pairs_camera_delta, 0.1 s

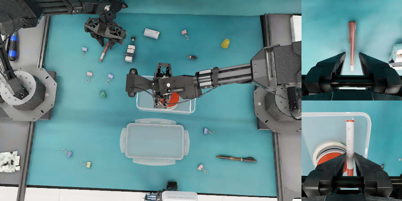R 38 -53 959, -2 -5 100, 8 -100 -5, 14. L -173 -222 1040, -8 43 90, 93 35 -8, 29. Camera 969, 0 -24 -97

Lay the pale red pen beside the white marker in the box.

R: position x=+6 y=+4 z=+11 rotation rx=-0.1 ry=+1.8 rz=-0.4 grip=-14 | L: position x=+0 y=+0 z=+0 rotation rx=+0.0 ry=+0.1 rz=+0.4 grip=-29
